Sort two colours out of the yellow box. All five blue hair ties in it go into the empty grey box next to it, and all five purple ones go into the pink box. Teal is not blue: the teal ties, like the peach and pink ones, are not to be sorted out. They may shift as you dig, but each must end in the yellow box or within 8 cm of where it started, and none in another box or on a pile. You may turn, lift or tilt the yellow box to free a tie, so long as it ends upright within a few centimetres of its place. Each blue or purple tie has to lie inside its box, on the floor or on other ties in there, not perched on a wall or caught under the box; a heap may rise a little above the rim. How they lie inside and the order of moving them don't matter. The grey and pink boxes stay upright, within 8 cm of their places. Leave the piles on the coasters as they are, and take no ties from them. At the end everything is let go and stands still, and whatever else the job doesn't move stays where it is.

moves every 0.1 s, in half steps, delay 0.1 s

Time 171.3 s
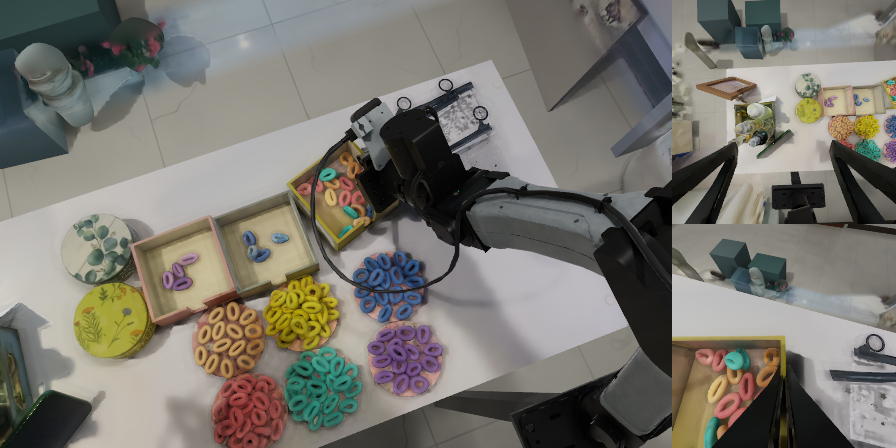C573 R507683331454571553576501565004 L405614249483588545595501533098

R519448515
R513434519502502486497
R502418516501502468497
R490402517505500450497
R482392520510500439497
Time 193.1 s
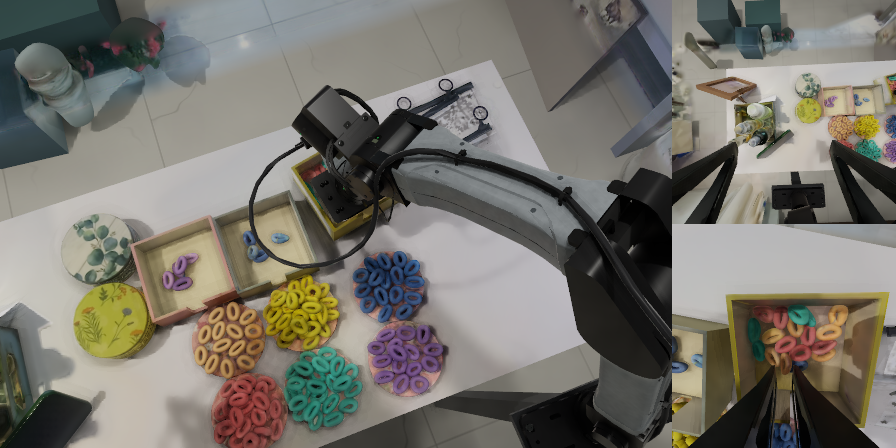C573 R500681316481596519583506556019 L405614249483588545595501533098

R506508496
R506508496
R504506495
R503502497
hold
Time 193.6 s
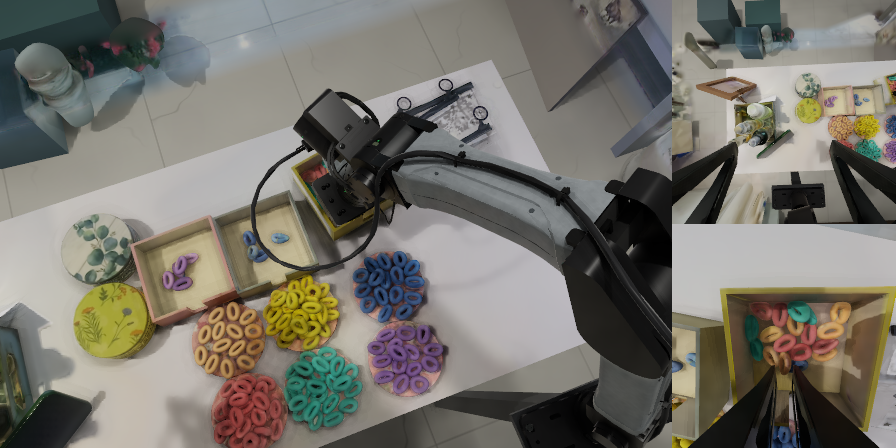C573 R501683315481597518583505556019 L405614249483588545595501533098

hold
R499494502
R499494502
R499494502
R499494502
R499494502
R499494502
R499496502
R495496506
R491496511
R491496511
R491496509
R491498509
R492498507
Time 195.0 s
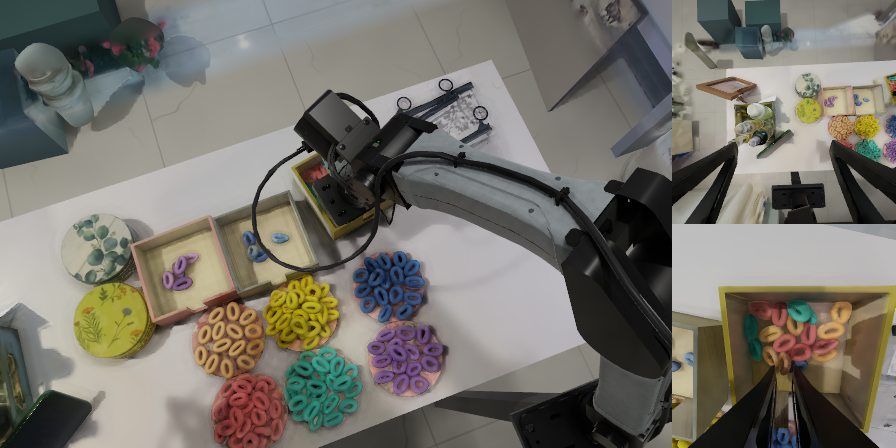C573 R501683315481596519582505557019 L405614249483588545595501533098

R492500507
R491504509
R492508507
R496514505499500497500
R498518504
R498518504
R497516501
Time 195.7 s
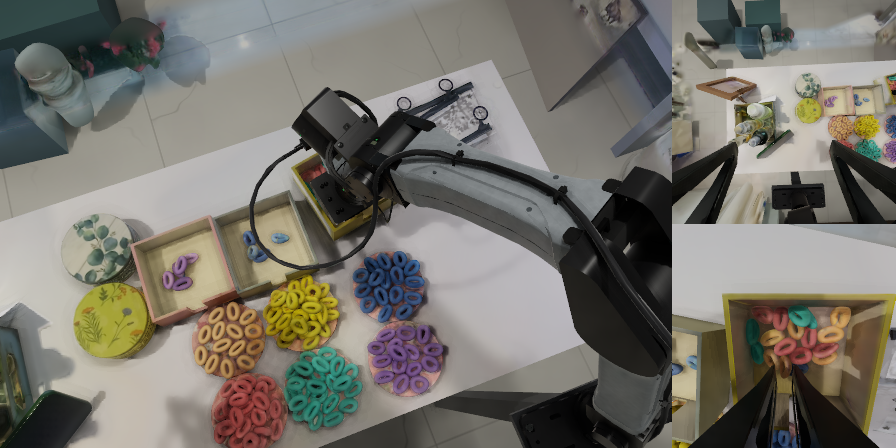C573 R500683316481596519582505557019 L405614249483588545595501533098

R497514501
R497514501
R497514501
R497514501
R499510502
R499502502
R497498503
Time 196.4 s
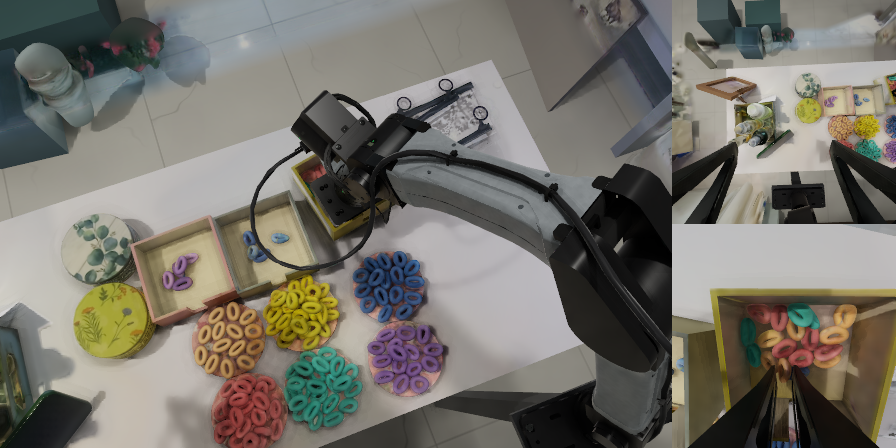C573 R500685316482597518582504557019 L405614249483588545595501533098

R497498503
hold
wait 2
R501504498498500499500
R503508497496500498500
R503508499
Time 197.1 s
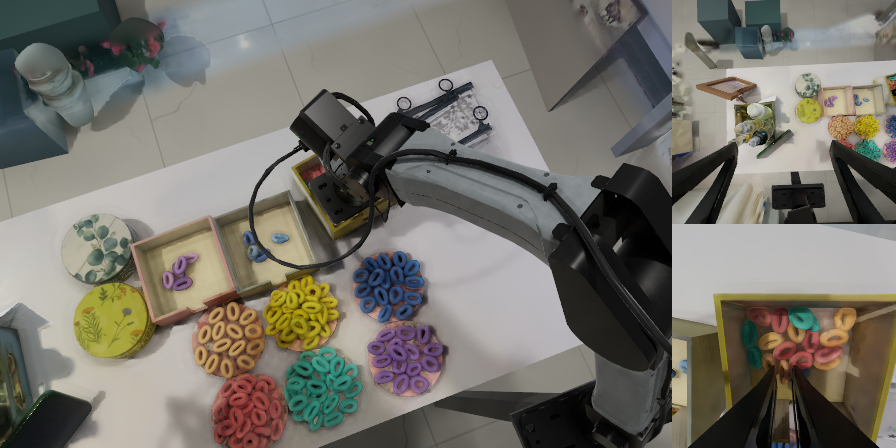C573 R500685316482597518582504557019 L405614249483588545595501533098

R502504496
R503504497498500499495
R503504497498500499495
R504504495498500499494
R502504495498500499495
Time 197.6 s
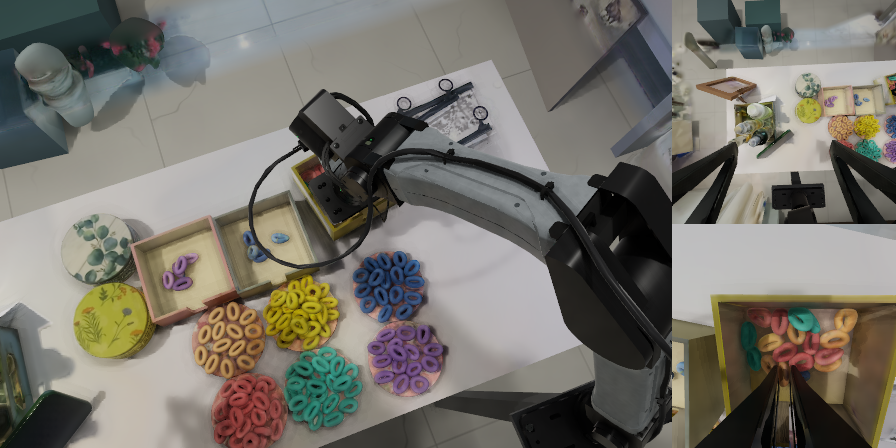C573 R500685317482597518582504556012 L405614249483588545595501533098

R502494496500500500495
R499484497501500503495
R502472496503500503495
R505458494504500506495
R507440485508500510495
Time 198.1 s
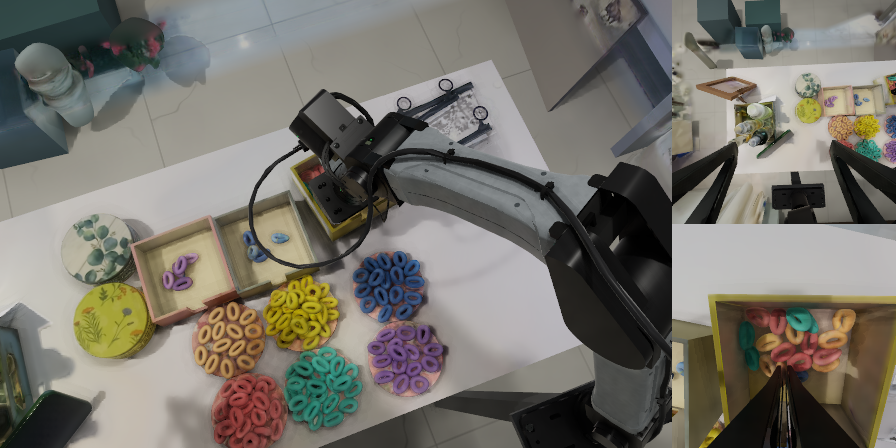C573 R500685317482597519582504556006 L405614249483588545595501533098

R507420479511500514495
R502420466493500497507
R494430455473500477500
R475450458467500470500
R460474467469502475500
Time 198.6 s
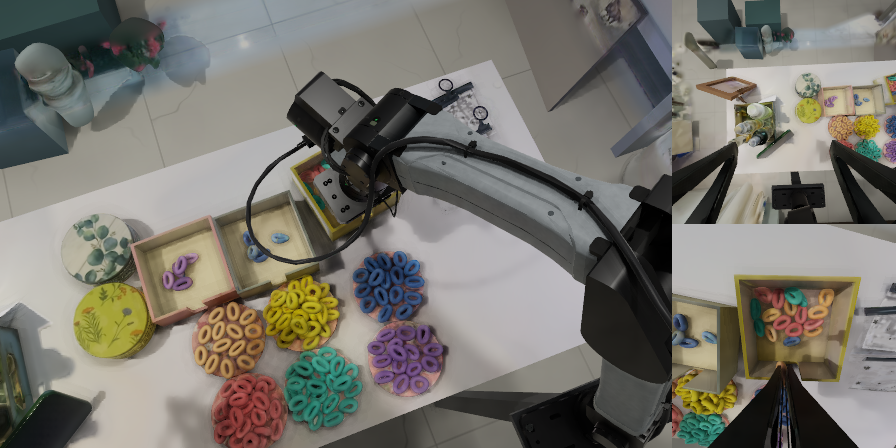C573 R502671311493599509582501557006 L405614249483588545595501533098

R472496474480504487500
R481500485492504499500
R490494489497504503500
R492492488
R492492488
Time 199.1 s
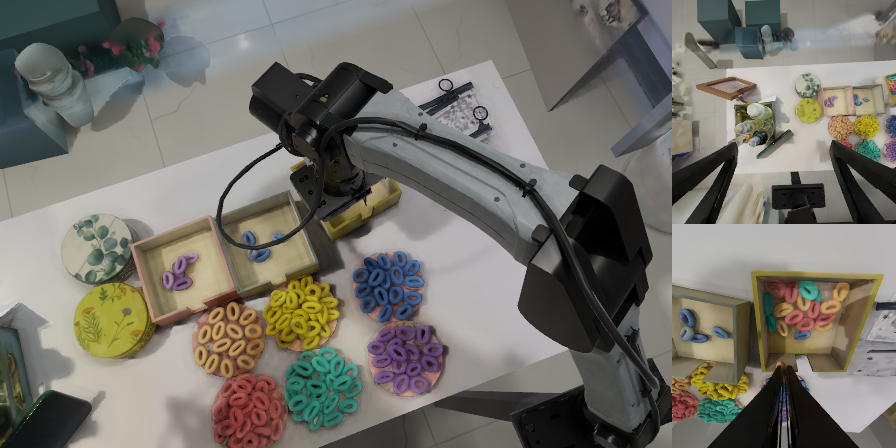C573 R499671310501600502582498557007 L405614249483588545595501533098

R493492486
R492494488
R493494492
R497496497
hold
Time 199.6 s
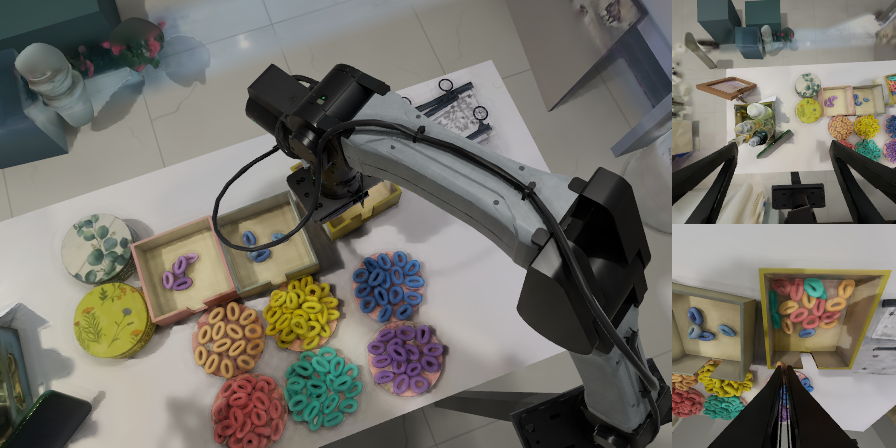C573 R498671308500600500583500556007 L405614249483588545595501533098

hold
hold
R501510503488498508500
R502522505476498515500
R502528505469496519500
R505536509468496518500
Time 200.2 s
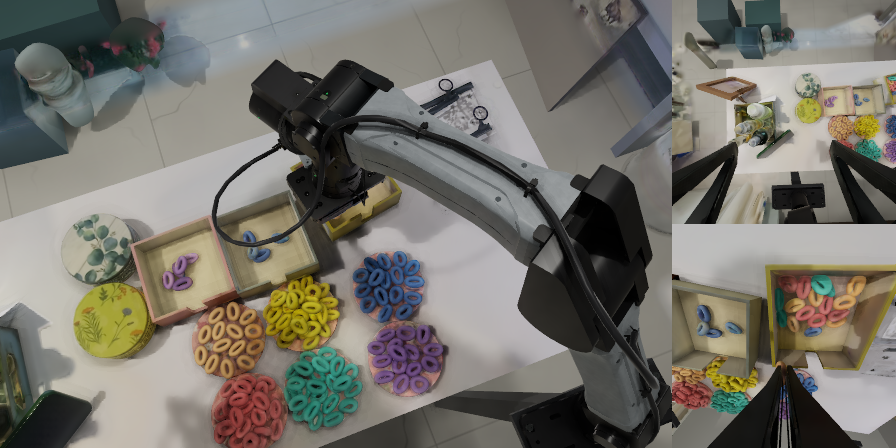C573 R498672308494600492583509554007 L405614249483588545595501533098

R501550503476494514500
R495558498484492510500
R495558496491494505500
R505560489492494499500
R511548490493496497514
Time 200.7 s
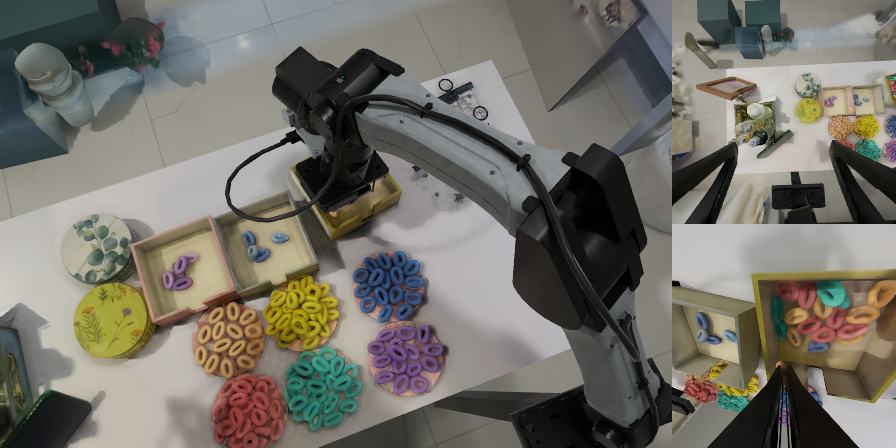C573 R497678310487598484582520553007 L405614249483588545595501533098

R510534492495496498513
R510526493496496498507
R509524495496496498500
R510524493496496498500
R509522495496496498500
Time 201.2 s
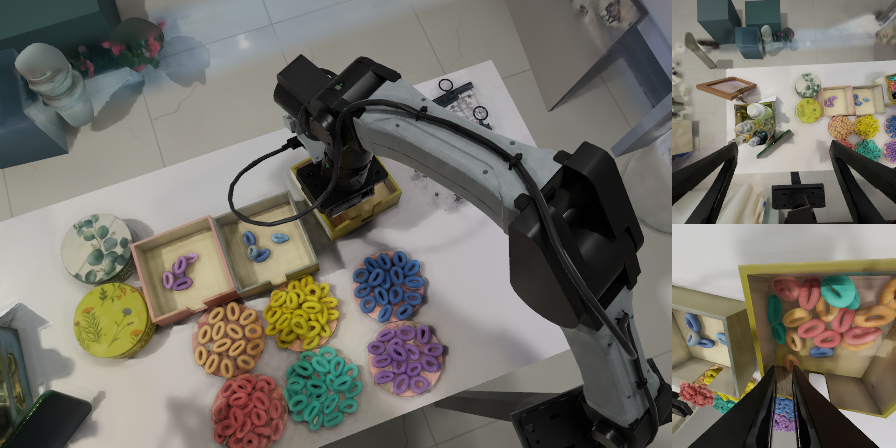C573 R497681309487598483582520553019 L405614249483588545595501533098

R509518495
R505512498
R504508500
R502506501
hold
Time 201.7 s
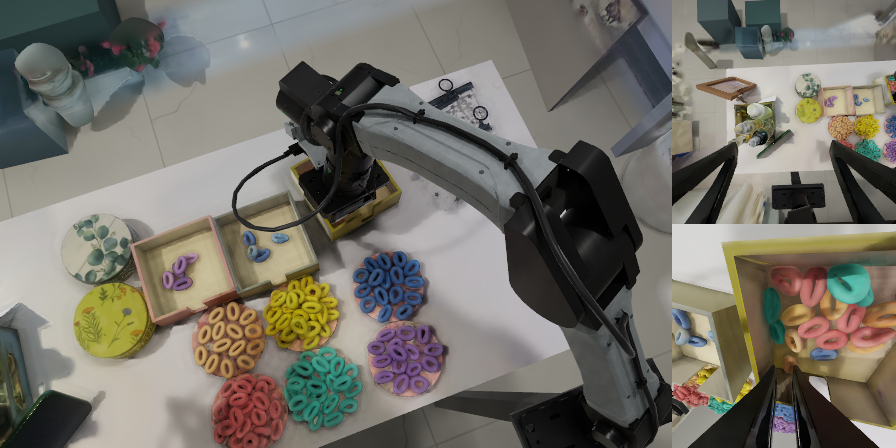C573 R498682308488598481581520555019 L405614249483588545595501533098

hold
hold
hold
hold
R503480503500500500514
R504460506500500500514
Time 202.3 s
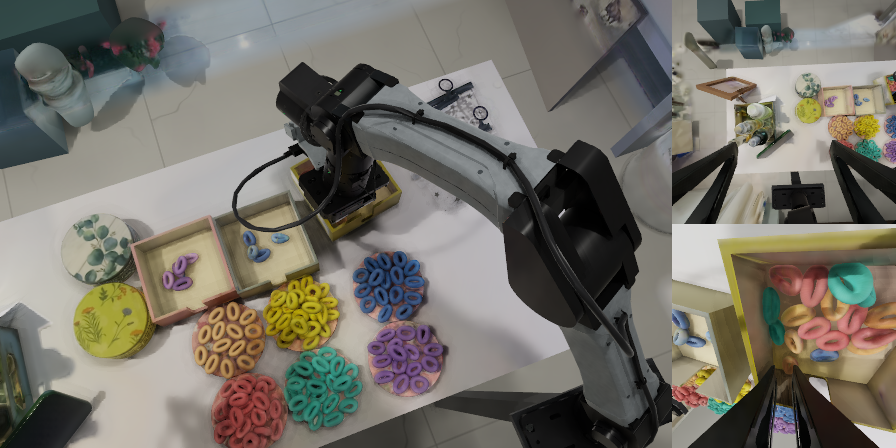C573 R498683308488598481581520555026 L405614249483588545595501533098

R506446516517486501507
R502436529538474504500
R512452536548466500500
R521462540556462497500
R522484534539472491500
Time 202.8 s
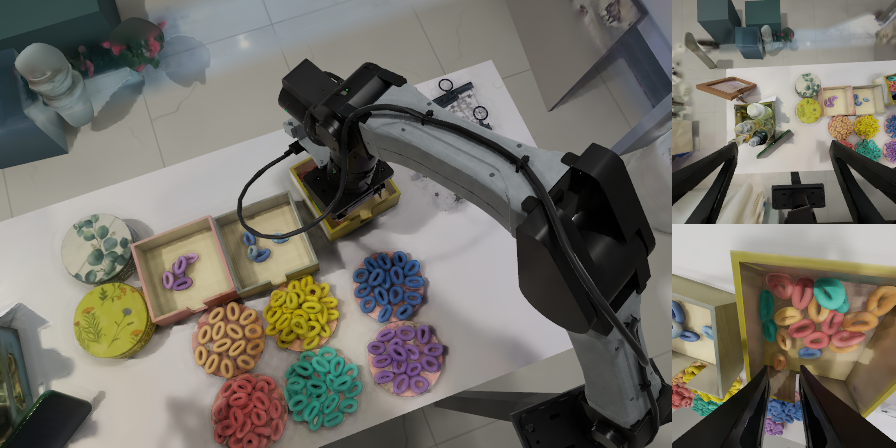C573 R500681312489599494573512567032 L405614249483588545595501533098

R525504527522484486500
R519506526511494490500
R516512523507500490500
R512512517504500491500
R508504517505502494500
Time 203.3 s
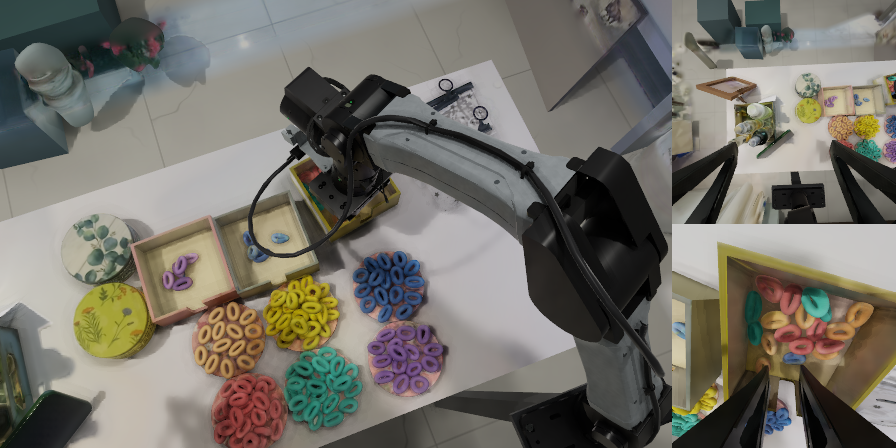C573 R503684313496600498569504572032 L405614249483588545595501533098

R503490517508500497500
R502486516507500499500
R502486516507500499500
R502486516507502499500
R500484515507502499500
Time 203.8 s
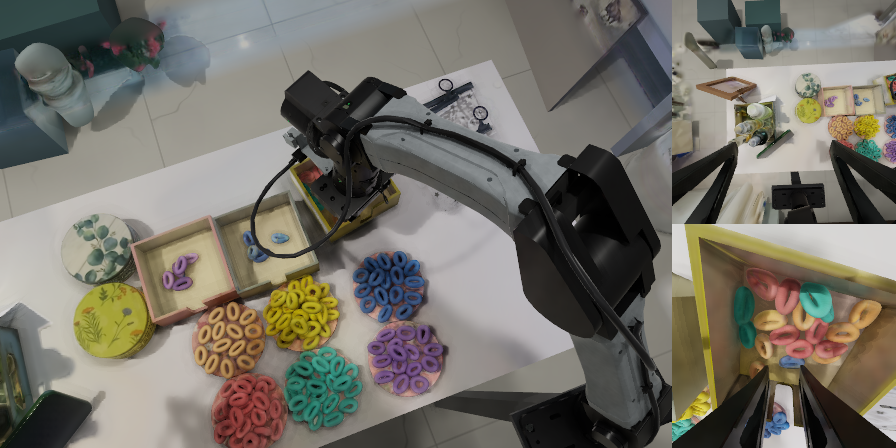C573 R503685314497600499569503572032 L405614249483588545595501533098

R499486513
R499490508
R501494503
hold
hold
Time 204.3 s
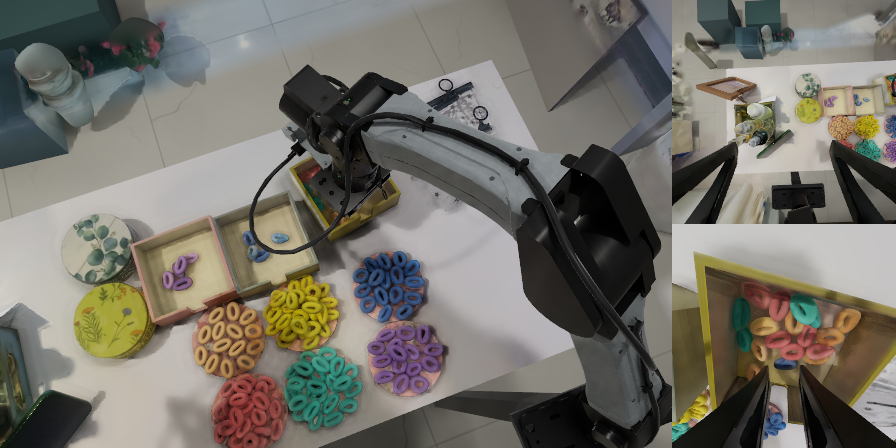C573 R503684316497600502569501572032 L405614249483588545595501533098

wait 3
R500504500
R500510500498502499500
R501512498
R501516498
R501518498496502498500
R501522498495502498500
R501522498495502496500
R500524496495502496500
R500520496
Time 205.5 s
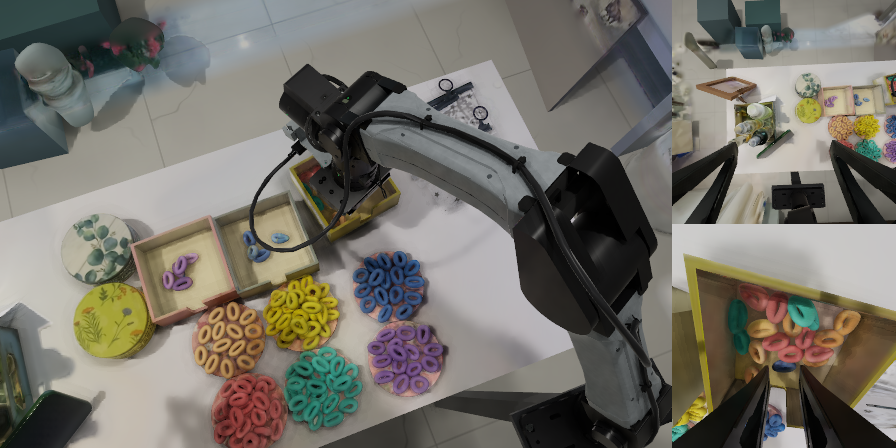C573 R503685316497600501569501572032 L405614249483588545595501533098

R500516496
R500514496
R500516496
R501516494
R500514496
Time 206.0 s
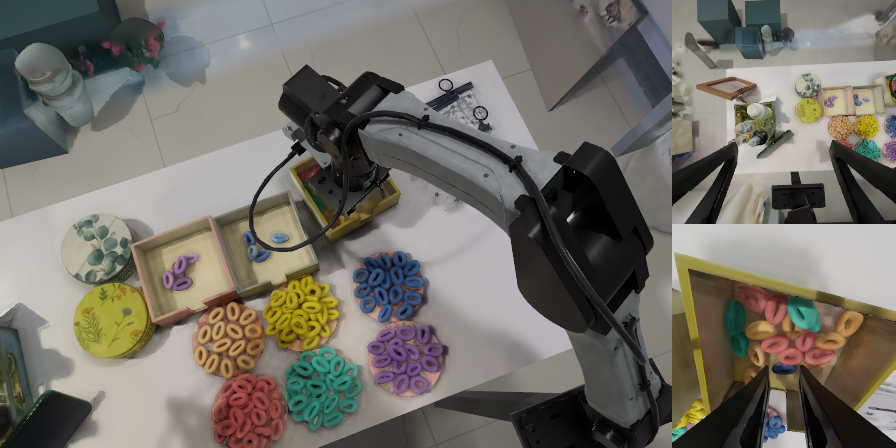C573 R503686316498600501570501572032 L405614249483588545595501533098

R502508496
R501504498
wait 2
R501504498
R501506498
R502506496
R503506497
R503506497498500499495
R503506497498500499495
R502506495498500499494
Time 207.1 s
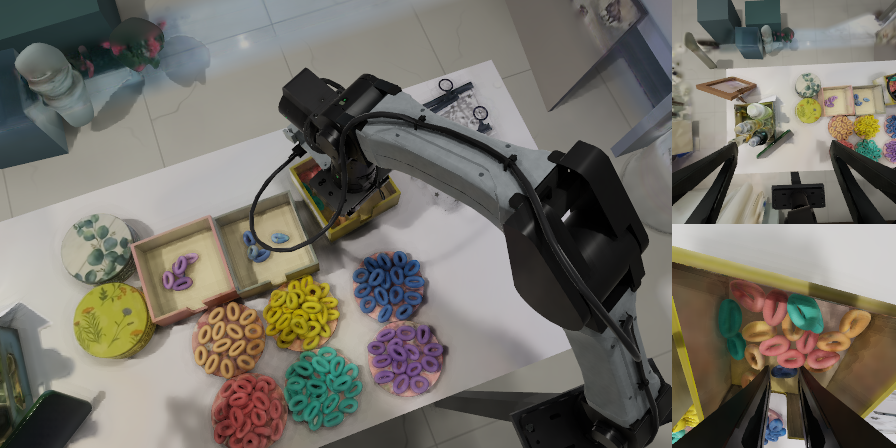C573 R503687316499600500570501571028 L405614249483588545595501533098

R502506496498500499494
R501494498499500502494
R500484500503500503494
R501470498504500506494
R501458498506500507495
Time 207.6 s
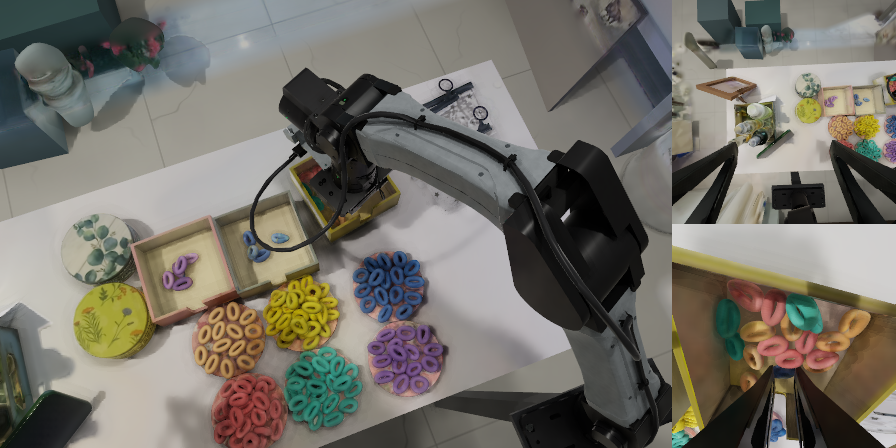C573 R503687316499600500570501571022 L405614249483588545595501533098

R500436496510500511495
R498414495515500515507
R481396485511518514500
R463392475505538509500
R448408465498552504500
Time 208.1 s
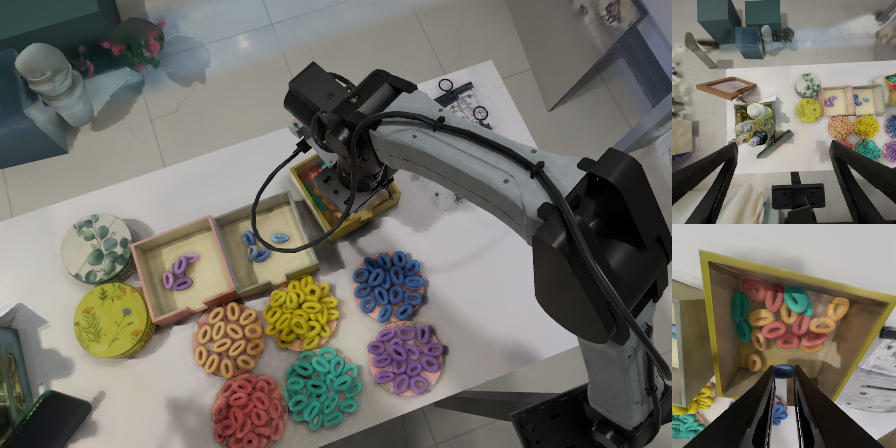C573 R504677313499600501575501566022 L405614249483588545595501533098

R436422467500558504500
R444450473499556502500
R459472475496550498500
R471482487498534499500
R480484495501522503500
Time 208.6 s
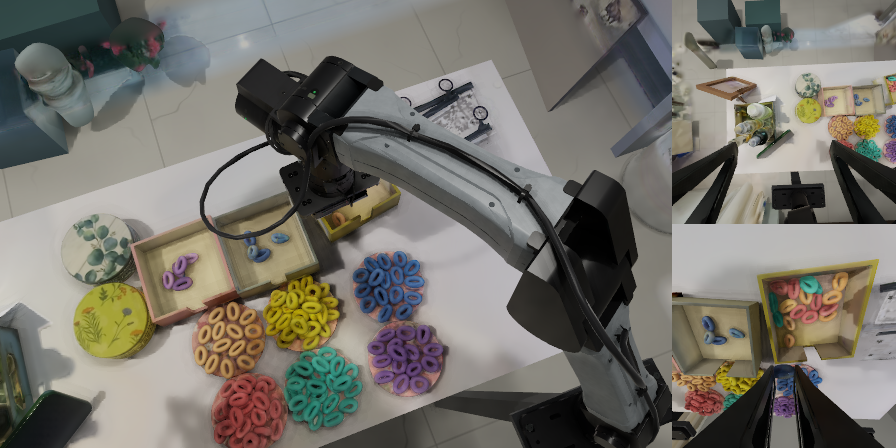C573 R495668307501600499591500541022 L405614249483588545595501533098

R485486500503510503500
R490488498503504503500
R490488498
R490488498
R490488498
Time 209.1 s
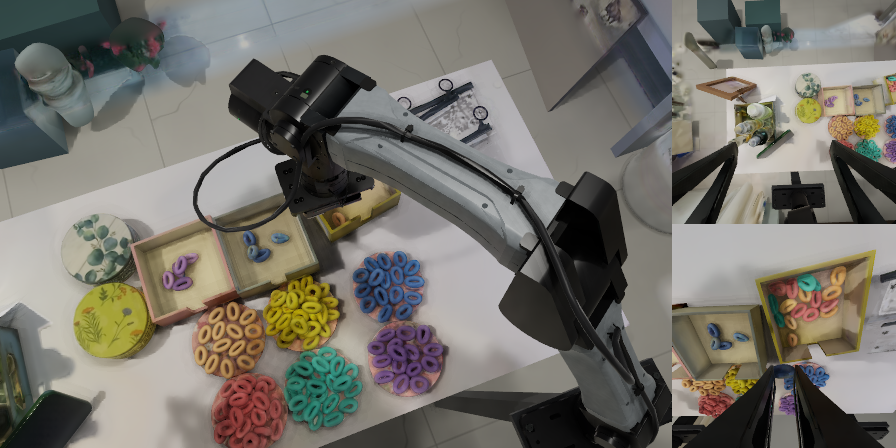C573 R494667307500600499593500536022 L405614249483588545595501533098

R495492498
R498496499
hold
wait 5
R476496494502500505500
R450494489505500509500
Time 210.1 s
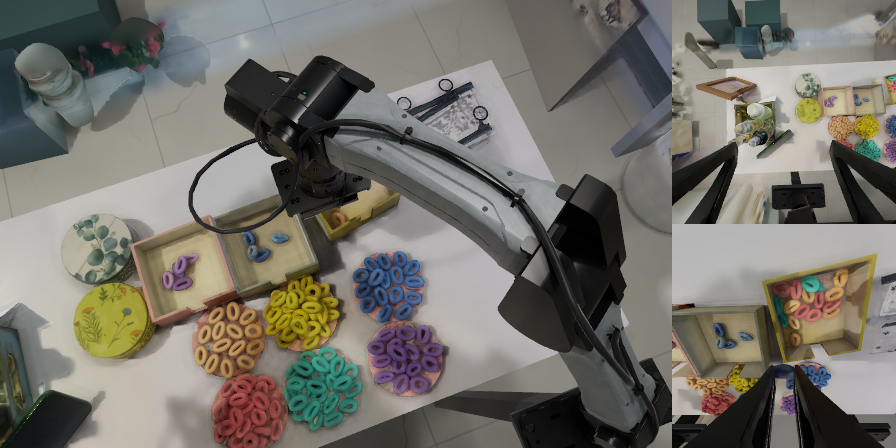C573 R493666307499600500593501536022 L405614249483588545595501533098

R413494479507500514500
R393504469506502516500
R403538472504504511500
R421566480501504507500
R454584495499506502500
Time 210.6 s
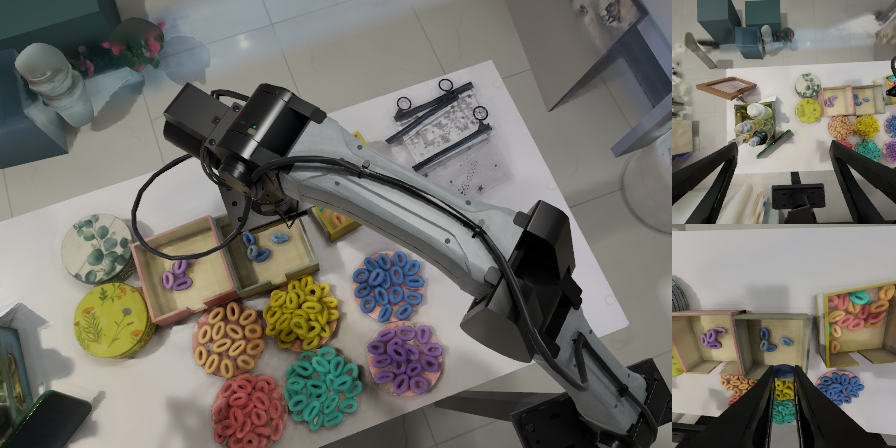C573 R474667301488599506592508539022 L405614249483588545595501533098

R479588504498506499500
R498576504497506497500
R507572499496504494500
R509554500496502494514
R512542499496502494513
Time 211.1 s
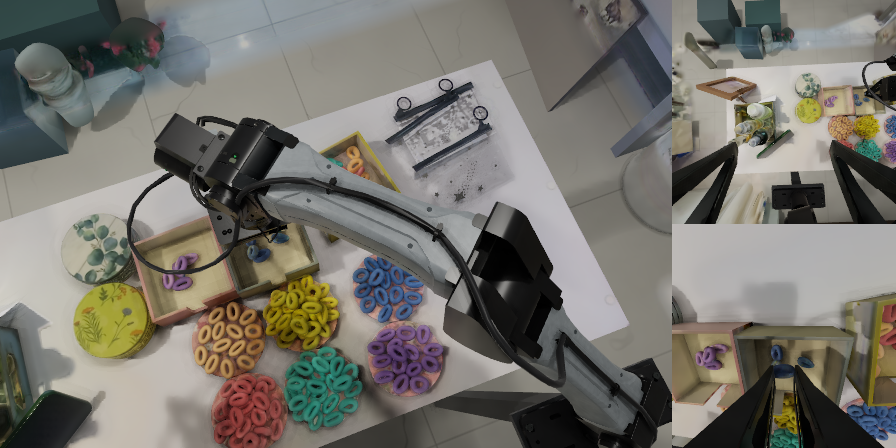C573 R470677302486599507592510537027 L405614249483588545595501533098

R509532500496502494507
R510530498496502494500
R509528500498502495500
R509526500
R509524500
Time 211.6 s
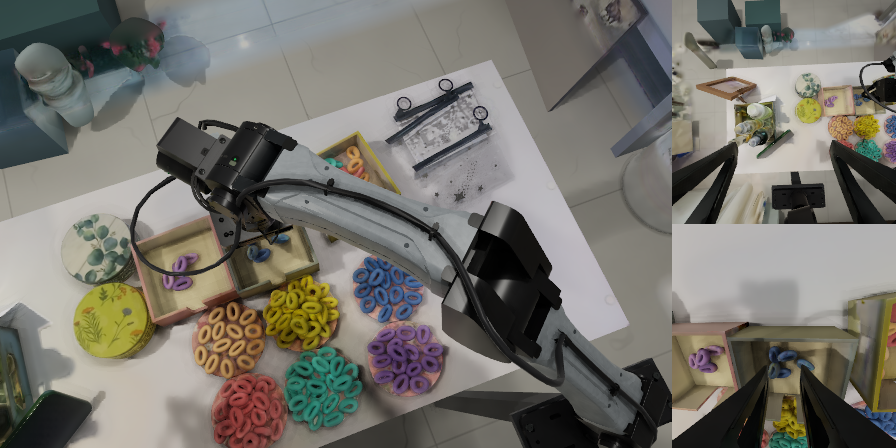C573 R470679302487599506592509537034 L405614249483588545595501533098

R506518501
R504508502
R501502503
hold
hold
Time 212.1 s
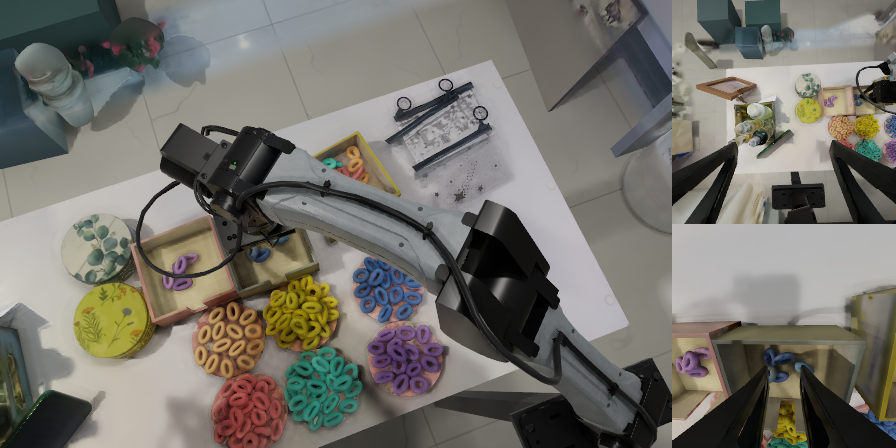C573 R471681302489599505593508537034 L405614249483588545595501533098

R502478501
R504458502
R507422499
R504394500502500505500
R515384496503500508500
R522384490506500511500
R532392483505500509500
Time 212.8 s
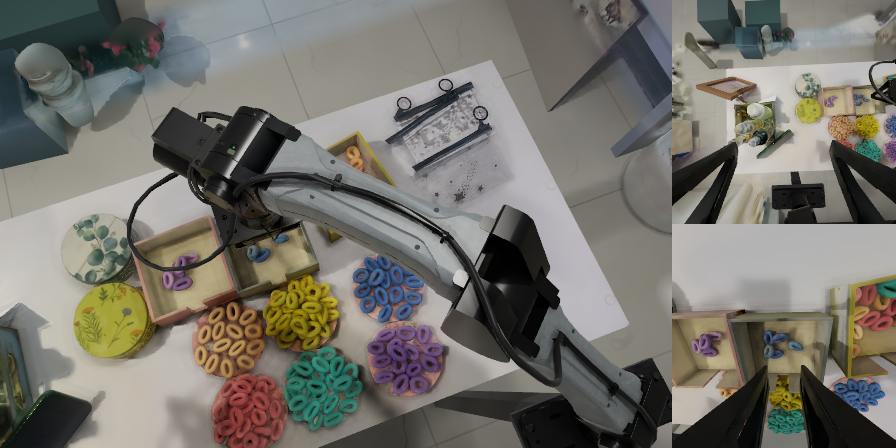C573 R475670300493600503593505536034 L405614249483588545595501533098

R537382481506500511500
R534392482506500511500
R533410484505500509500
R523436488502500505500
R517452492
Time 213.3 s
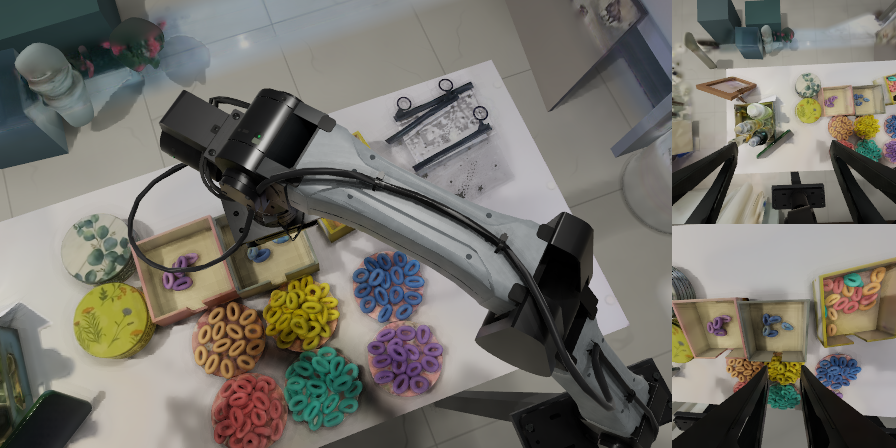C573 R480657297491599504593507536034 L405614249483588545595501533098

R508460497504500506500
R505458498503500508500
R508458497504500506500
R506458496503500508500
R503460499505500509500
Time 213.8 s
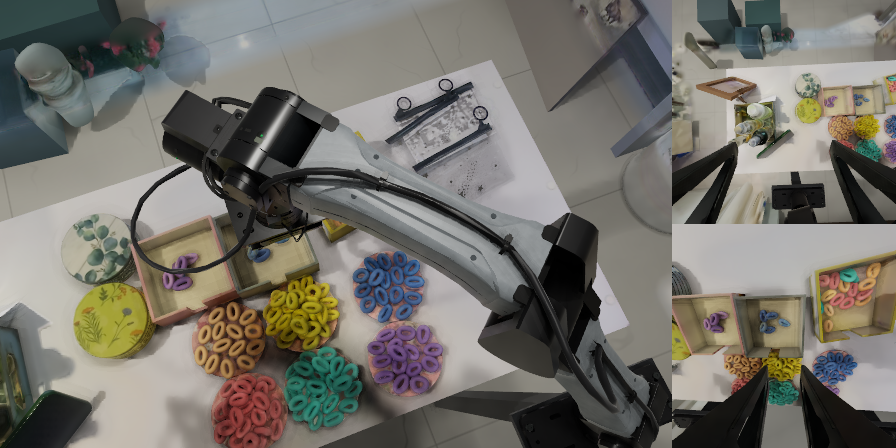C573 R481656296491600504593507536034 L405614249483588545595501533098

R503468499504500506500
R503486499
hold
R497504501
R497504501
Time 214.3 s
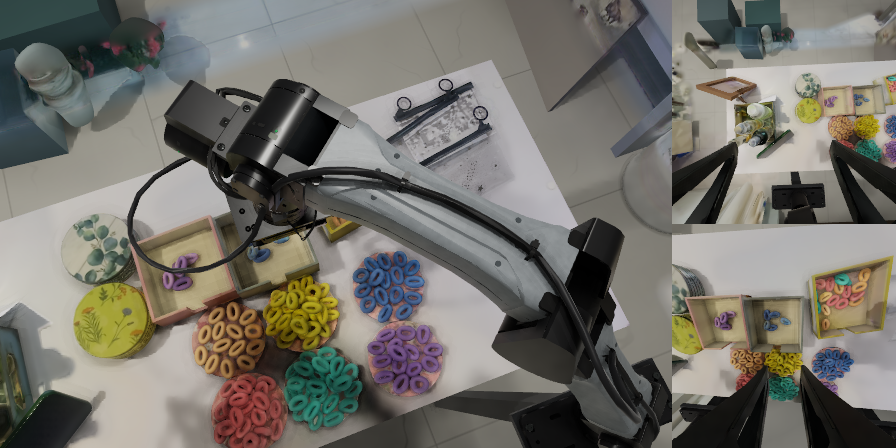C573 R481651296488599506593509537034 L405614249483588545595501533098

R497504501
R499504502
R497504503
R499504502
R499506502
R500508500
R500508500
R502508501
R499508502
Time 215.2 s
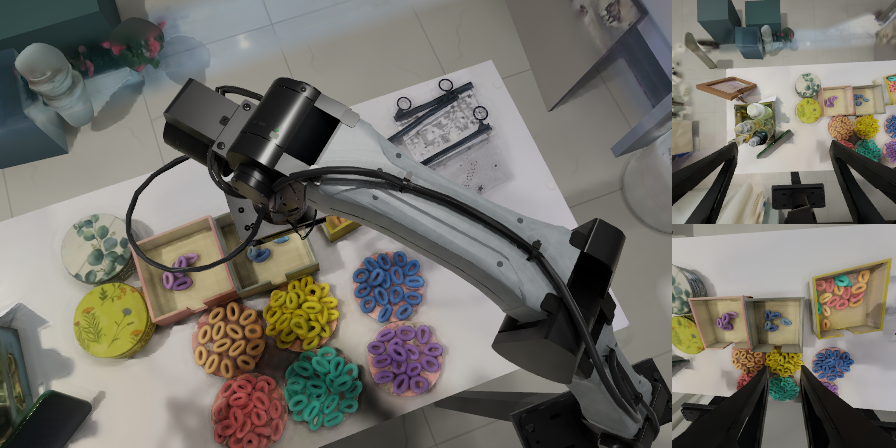C573 R481651296488599506593509537034 L405614249483588545595501533098

R499508502
R500508500
R500506500
hold
hold
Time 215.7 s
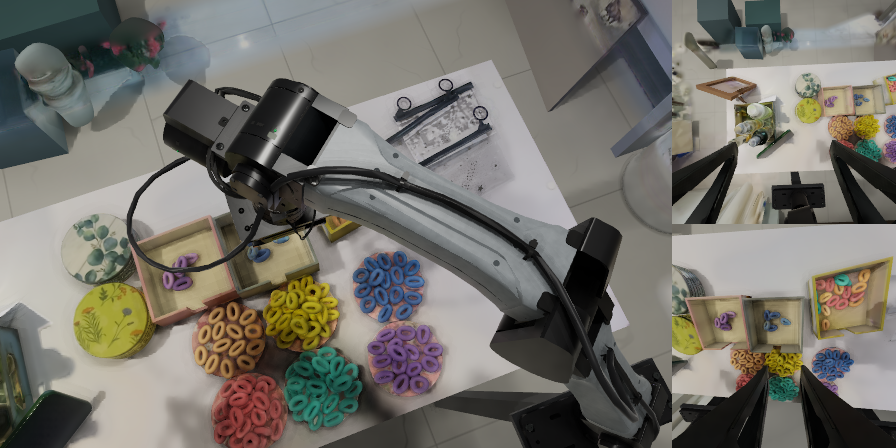C573 R481652296488599506593509537034 L405614249483588545595501533098

hold
hold
hold
hold
hold
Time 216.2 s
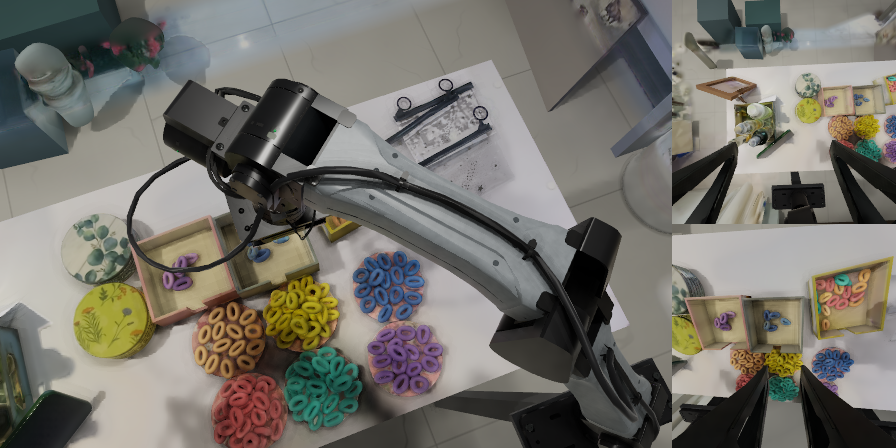C573 R481652296489599506593509537034 L405614249483588545595501533098

done
